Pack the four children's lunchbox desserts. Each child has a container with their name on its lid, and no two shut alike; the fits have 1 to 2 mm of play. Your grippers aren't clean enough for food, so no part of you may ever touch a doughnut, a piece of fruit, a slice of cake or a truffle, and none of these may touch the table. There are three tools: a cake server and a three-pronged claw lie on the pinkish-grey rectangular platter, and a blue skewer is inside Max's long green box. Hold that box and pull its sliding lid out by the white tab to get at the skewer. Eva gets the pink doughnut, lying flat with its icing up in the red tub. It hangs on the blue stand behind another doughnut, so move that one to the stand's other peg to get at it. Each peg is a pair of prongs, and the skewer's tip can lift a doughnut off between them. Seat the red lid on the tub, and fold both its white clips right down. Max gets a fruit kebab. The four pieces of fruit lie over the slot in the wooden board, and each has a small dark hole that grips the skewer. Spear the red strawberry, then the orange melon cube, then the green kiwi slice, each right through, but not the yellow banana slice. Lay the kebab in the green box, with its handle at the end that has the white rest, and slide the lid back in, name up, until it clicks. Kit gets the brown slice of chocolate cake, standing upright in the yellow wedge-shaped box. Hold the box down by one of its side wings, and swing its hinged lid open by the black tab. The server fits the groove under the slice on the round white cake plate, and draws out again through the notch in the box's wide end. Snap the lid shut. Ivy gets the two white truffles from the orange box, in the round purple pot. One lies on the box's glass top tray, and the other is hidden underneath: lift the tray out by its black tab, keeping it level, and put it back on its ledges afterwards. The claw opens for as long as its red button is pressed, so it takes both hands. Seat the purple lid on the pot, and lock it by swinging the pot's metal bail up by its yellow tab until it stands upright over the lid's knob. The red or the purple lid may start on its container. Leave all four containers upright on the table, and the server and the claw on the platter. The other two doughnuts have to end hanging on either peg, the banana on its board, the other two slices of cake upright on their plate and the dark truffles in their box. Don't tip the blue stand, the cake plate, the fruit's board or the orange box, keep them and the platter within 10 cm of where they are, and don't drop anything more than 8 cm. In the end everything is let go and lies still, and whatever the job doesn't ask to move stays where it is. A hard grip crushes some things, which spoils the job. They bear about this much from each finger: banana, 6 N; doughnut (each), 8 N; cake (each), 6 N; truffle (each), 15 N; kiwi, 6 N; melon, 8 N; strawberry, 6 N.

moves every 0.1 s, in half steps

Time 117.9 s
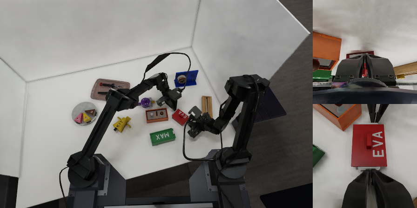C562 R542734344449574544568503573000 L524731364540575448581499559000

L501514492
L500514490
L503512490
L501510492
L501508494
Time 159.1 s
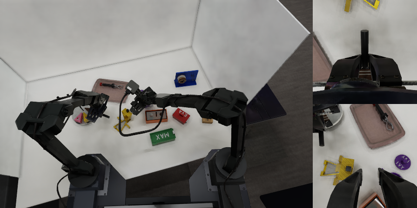C562 R470706360443574537556502583024 L427718353485598508461502408010

R518514417509510508500 L510502490500522500491
R514522418509508508500 L510502490500520500491
R509528419508506507500 L507502489500520500491
R496544434506506508500 L507502489500522500491
R482560448508506507500 L508502488500522500491
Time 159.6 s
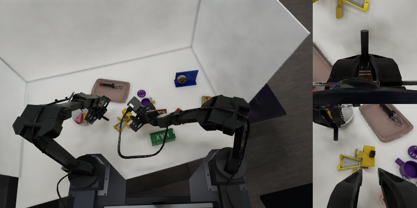C562 R468709344439566545561502579024 L427717350486598511448502415010

R480574459508506507500 L508502491500520500491
R474582467508506507500 L507504489500520500491
R471582477509506508500 L508502491500520500491
R465580482512506511500 L508502488500520500491
R477554487508504507500 L508502488500524500491
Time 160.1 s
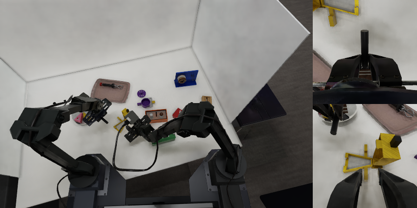C562 R461724339437557553566502575024 L428717348487598513435502424010

R491530492 L509504485499528498491
R502514499 L508504484499528498491
R506510501 L509504483499528498491
R507510499 L506504482500526500491
R507510499 L505504483500526500491
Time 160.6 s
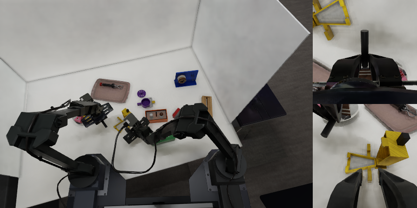C562 R460726339437556554566502575024 L429718344490598515419501441010

R504508499 L505504483500526500491
R507508499 L502504483499526498491
R504504499 L503504485499526498491
R503504498 L503504485500526500491
R504504499 L504504482500526500491
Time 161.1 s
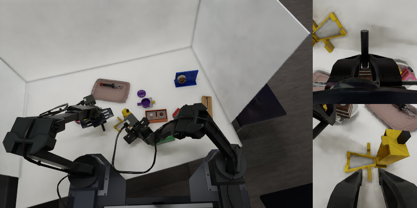C562 R460727339437556554566502575024 L430718340494598517408501461010

R503502500 L504506482499526498491
R504502499 L503506485499526498491
L502506483499524498491
L504504482500524500491
L502504483500524500491
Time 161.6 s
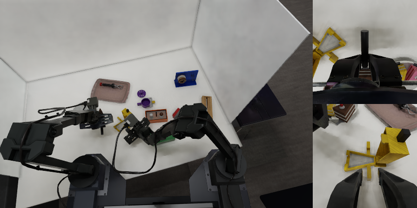C562 R460727339438557554566502575024 L430718335497598518402501482010

L503504485499526498491
L503504485499524498491
L503506485499524498491
L505506483499524498491
L502506483499524498491
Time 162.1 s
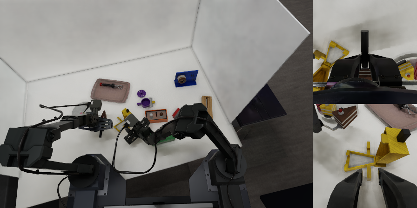C562 R460727339438557554566502575024 L431718331502598518400501505010

L502504483499524498491
L502504483499524498491
L504506482499524498491
L504506482499524498491
L504506479497524500491
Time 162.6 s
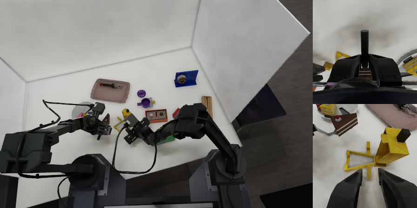C562 R460727339438557554566502575024 L431718328506598518404501527010

L502506480497524500491
L504506482497524500491
L502506480497524500491
L505508481497524500491
L505508481497524500491
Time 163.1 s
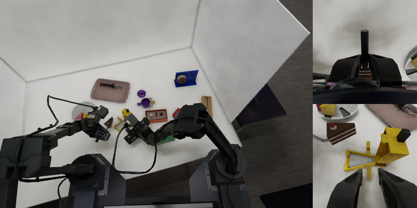C562 R460727338438557554566502575024 L431718324508598516412499548010

L506508482496524498491
L508508488496524498491
L511510488496524498491
L522514503494520499491
L531520514494518499491
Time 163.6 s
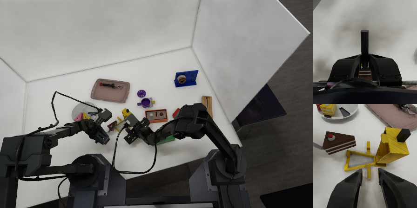C562 R460727338438557554566502575024 L433719322511598513422500563010

L525516516497512500491
L521512524
L520512525
L523512525498500501491
L520510522
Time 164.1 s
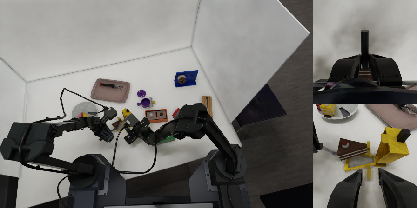C562 R460727338438557554566502575024 L437722326511599512425501566010

L515508516
L510510513
L510514513498502501491
L510516513
L513518513496500501491
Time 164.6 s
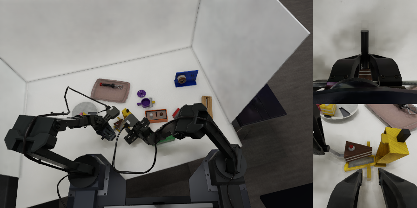C562 R460727338438557554566502575024 L439724327510599511425501566010

L509512511
L508508507
L507506505
L507504505
L507504505
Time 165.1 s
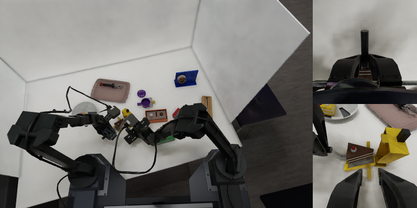C562 R460727338438557554566502575024 L439725328510599510425501566010

L505504503
L504502505
L502502503
hold
hold
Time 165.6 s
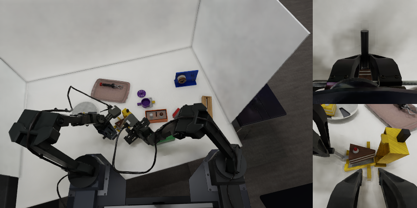C562 R460727339438557554566502575024 L440725329510599510425501566010

hold
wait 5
R500512500
R500520500 L499500498
R500524500
R500524500 L498500497
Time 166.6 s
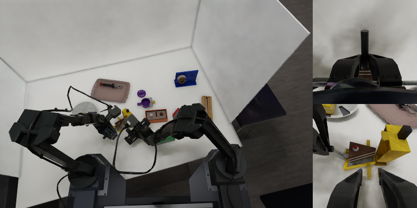C562 R461729338438557554566502575024 L440725329510599510425501566010

R497522500 L498502494
R497524500 L498502494
R497524502 L497502492
R497520502 L497502490
R497514502 L497502490
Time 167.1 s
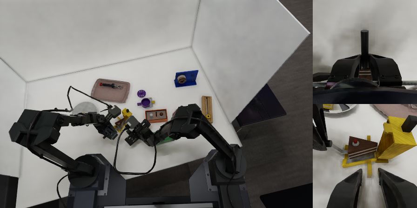C562 R461732338437557554566502575024 L440725329510599511425501566010

R497510500 L498502491
R498508501 L497502492
R497506502 L497502492
R498508501 L498500494
R497506500
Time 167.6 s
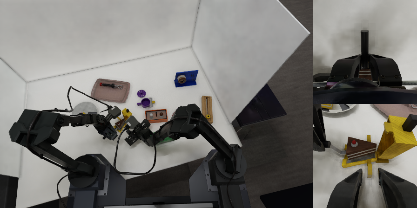C562 R461732338437557554566502575024 L440725328510599510425501566010

R498506501
R498504501
hold
hold
hold
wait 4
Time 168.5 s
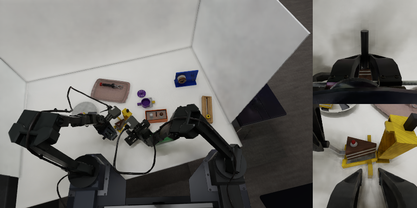C562 R460733338437557554566502575024 L440725328510599510425501566010

R502502499500498500476
R500502500500498500476
R501500502500500500489
R503500500500500500493
R503500500498500501493
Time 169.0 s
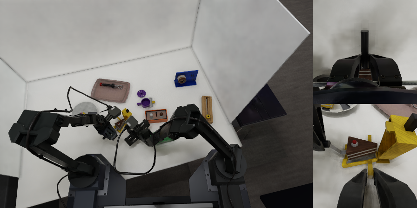C562 R460733338437557553566502575008 L440725328510599510425501566010

R504504499500500500493
hold
R504502502
hold
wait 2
L498502497500502500491
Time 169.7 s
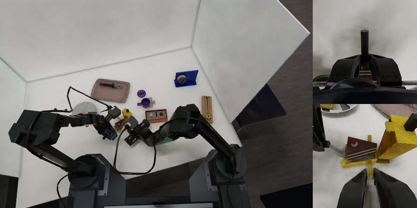C562 R460733338437556553566502575008 L440725328510599510425501566010

L496502495
L496508495
L498512497
L499514498
L500516497
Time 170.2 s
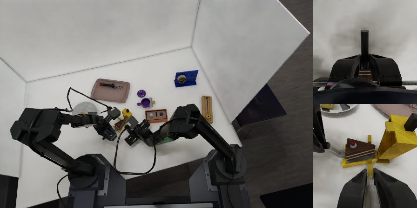C562 R460733338437556553566502575008 L439727328510599511426501567010

L500512497
L500506497
L500504497
hold
L500502497
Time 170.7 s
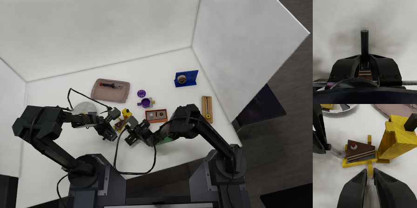C562 R460733338437556553566502575008 L439728328510599510425501566010

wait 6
L502504499
L502508499
L501506502
hold
L498500497
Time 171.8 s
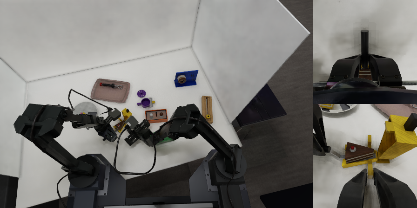C562 R460733338437556553566502575008 L439729327510599510426501567010

L493500491
L489500486
L485500484
L482500481
L481500479
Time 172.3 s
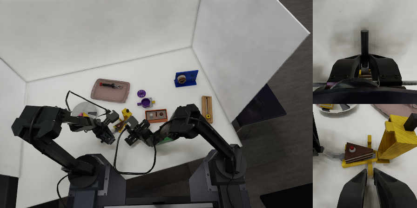C562 R460733338437556553566502575008 L436729324511599510427501568010

L479500473
L479498473
L480498478
L487498487
L490500490500498500491
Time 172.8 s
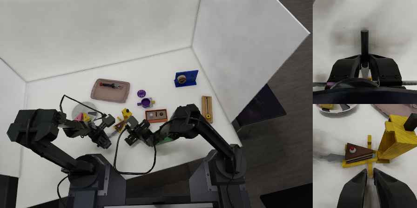C562 R460733338437556553566502575008 L433729319511599510426501568010

L488500492
L486500488
L487498487
L488498489
L490500490
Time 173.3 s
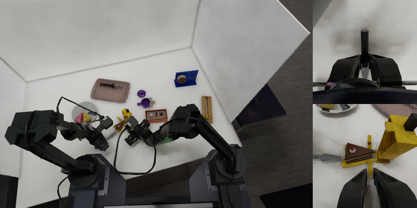C562 R460733338437556553566502575008 L430729317511599509427501568010

L493500495
L496500498
hold
hold
hold
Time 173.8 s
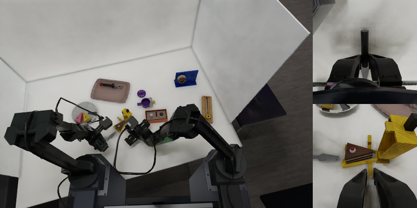C562 R460733338437556553566502575008 L430729316510599510426501568010

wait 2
L491472502503504500491
L482446506504508499491
L484444531506516498491
L488456556509522498491
L492462580510526497491
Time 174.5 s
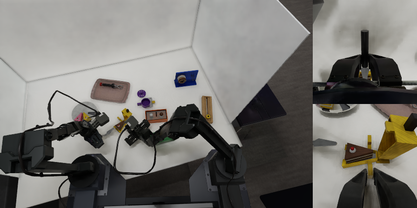C562 R460733338437556553566502575008 L427720321513598513433499574010

L493472587506526495491
L494482592501526494491
L494488592498526494491
L495492593499528493491
L495492596499528493491
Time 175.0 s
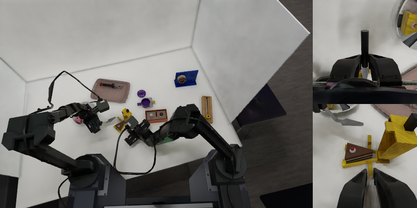C562 R460733338437556553566502575008 L426717339520598508451502587010

L494494592498526491491
L494494592501526492491
L494494592502528493491
L495494591502526493491
L495492591504528492491
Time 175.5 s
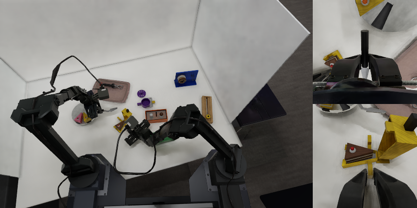C562 R460733338437556553566502575008 L425718356527596502471506596010

L495492593507530492491
L496490588508528494491
L497492589508526494491
L497494592508528491491
L497492587509526493491
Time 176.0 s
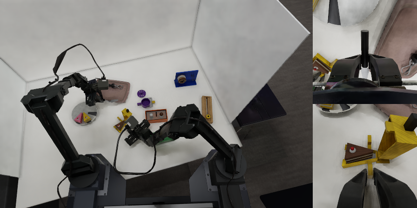C562 R460733338437556553566502575008 L423719373533594498494504600010

L499500585509526493491
L499506585508528494491
L499506580508526494491
L500500558506518495491
L502502544508512497491
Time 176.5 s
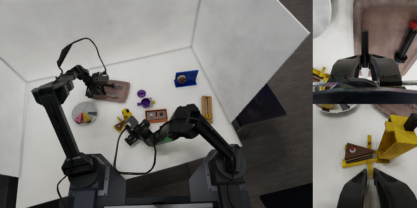C562 R460733338437556553566502575008 L422723386537593494511502599010

L504506540508510497491
L504508537506508498491
L505504532506508498491
L506494526506506498491
L505492522506504498491
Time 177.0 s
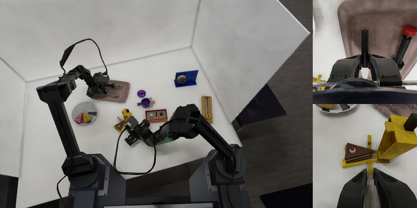C562 R460733338437556553566502575008 L422728390538592493516501599010

L505494519
L505498519
L503496520506500501491
L504498518506500501491
L504496518507500502491
L504496518507500502491
L503494520507500502491
L504496518
L502494519506500501491
L504496518
L504496518507500502491
L504496518506500501491
L504496518506500501491
L504496518506500501491
L505496516506502501491
L502496516506500501491
L502496519507500502491
L504496518507500502491
L504494518506500501517
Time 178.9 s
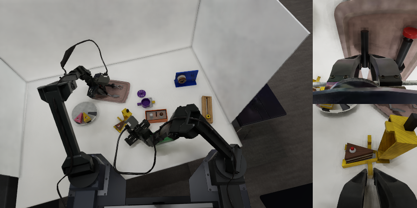C562 R460733338437556553566502575008 L422730390539592492516501599011

L506494518506500501517
L506492518506502501513
L506484513
L503456500504498505500
L498426488505494509500
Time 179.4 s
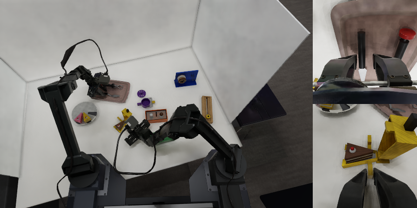C562 R460733338437556553566502575008 L422728391537593495515499599026

L489432463506484521500
L481458441507476528500
L485478433512476531500
L491484431518478532500
L502484435524482530500
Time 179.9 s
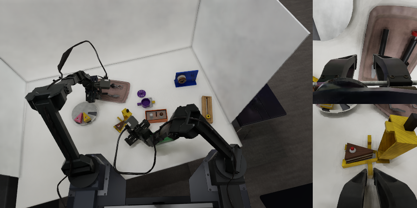C562 R460733338437556553566502575008 L419721379517598508498492600026

L508484440528486529500
L516486444533488525500
L520486448536490520500
L525488452540492512500
L530488454542494505500
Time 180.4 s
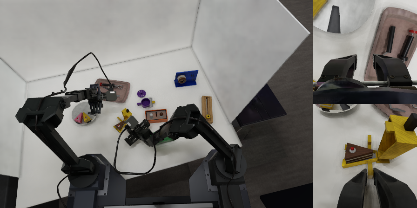C562 R460733338437556553566502575008 L423718368500593536490464593026

L531490452542496495500
L525492460535494493500
L519498467524496489500
L525498464523498481500
L532496457525502477500
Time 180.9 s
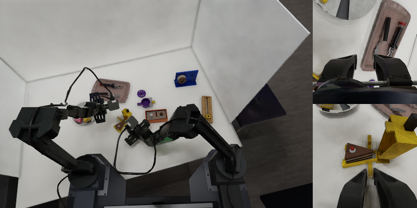C562 R460733338437556553566502575008 L429715362504581559482443580026

L534494455525500470500
L528496455523494464500
L525496457517490461500
L526498459513490459500
L525500460509490457500
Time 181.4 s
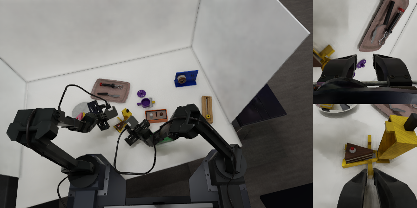C562 R460733338437556553566502575008 L436712356521565573461437567026

L525504460506492457500
L526504462502492455500
L525502464500492454500
L527502466497492454500
L528502468495492453500
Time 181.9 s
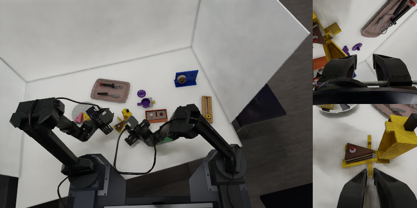C562 R460733338437556553566502575008 L441710351536551578439450561026

L530502471493494452500
L531500478493496452500
L532500480493498452500
L533498481493500452500
L535498493495504455500
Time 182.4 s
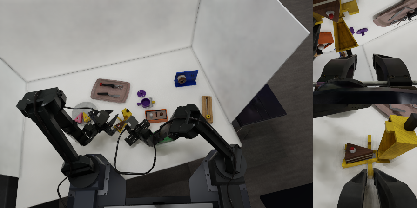C562 R460733338437556553566502575008 L448709349550538578425475561026

L536498500497506461500
L531498504498506468500
L523500497497506480500
L521502494496506482500
L521502494496506482500
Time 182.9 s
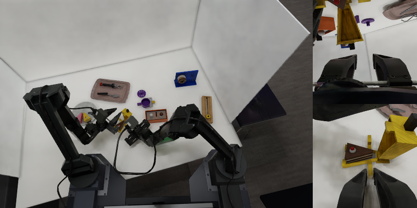C562 R460733338437556553566502575008 L452708352558527577423488563026

L523502494498506481500
L525502496498506481500
L525500496496508482500
L522502493495506484500
L515502490496504488500
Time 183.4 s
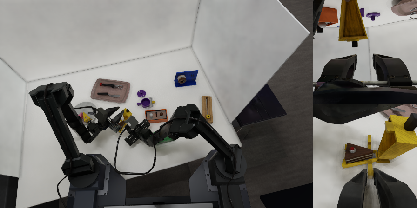C562 R460733338437556553566502575008 L456707353563520575424495565026

L510504490497504492500
L507504489496504495500
L506506488495502497500
L506506488495502497500
L504504492
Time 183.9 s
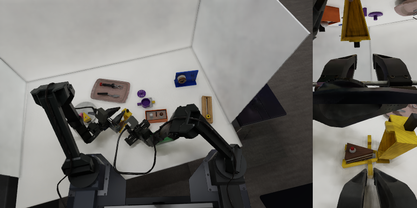C562 R460733338437556553566502575008 L456707353564519574425497566026

L502500493
L501500494
L502502496
L500502497
L500500497
hold
